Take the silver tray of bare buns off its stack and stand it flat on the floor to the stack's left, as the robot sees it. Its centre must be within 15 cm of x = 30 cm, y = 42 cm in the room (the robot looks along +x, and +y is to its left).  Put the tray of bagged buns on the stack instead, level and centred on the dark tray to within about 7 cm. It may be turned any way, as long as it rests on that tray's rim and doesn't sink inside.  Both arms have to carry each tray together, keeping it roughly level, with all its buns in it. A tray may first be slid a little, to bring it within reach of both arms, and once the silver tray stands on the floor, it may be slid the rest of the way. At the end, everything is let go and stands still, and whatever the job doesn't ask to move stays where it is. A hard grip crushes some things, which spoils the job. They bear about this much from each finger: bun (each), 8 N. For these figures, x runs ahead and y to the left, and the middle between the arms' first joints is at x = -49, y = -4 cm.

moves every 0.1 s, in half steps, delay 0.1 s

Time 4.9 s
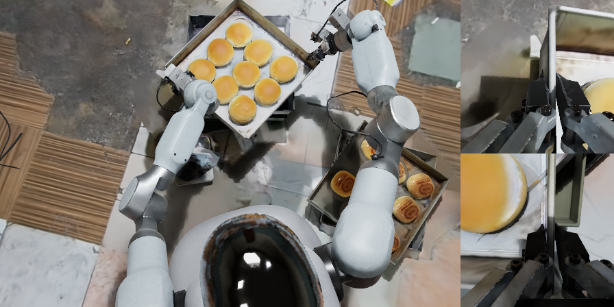C578 R577806405462591513566517573009e604710309 L453805386462576552566482573008e448741263

R500498500500500500492 L492500500500500500493
R500488500 L492490500
R498476500 L492480498
R500456502 L496456501
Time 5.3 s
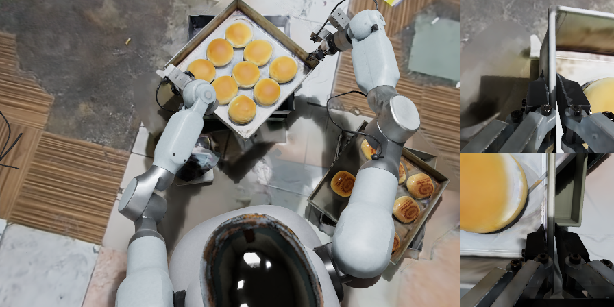C578 R576805405462592512566517573009e605709309 L452805385462577551566483574008e446740263

R505438505 L499436506e473478513
R504436509 L500432510e470472517
R504444509 L497436514
R505468505 L500460510
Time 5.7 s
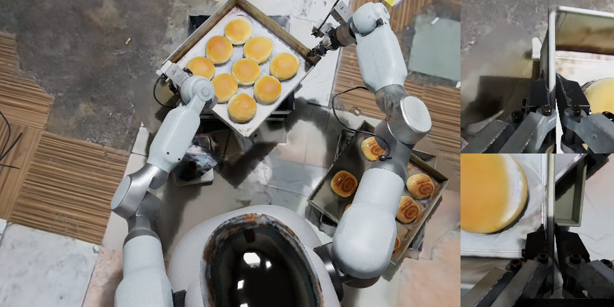C578 R575795405462591512566518573009e609707308 L452796385462577551565483574008e443738264

R507484503 L500476508
R505492505 L498484508
R505492505 L498486508
R505492505 L498486508
R505492505 L498484508
R506494503 L498486508
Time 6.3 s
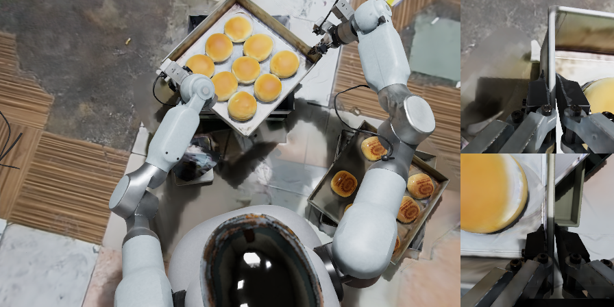C578 R576794405461591513565517574009e610706308 L452794385462577551565483574008e442737264

R506498501 L499490506
R504500501 L499494504
R504500501 L500496502
R504500501
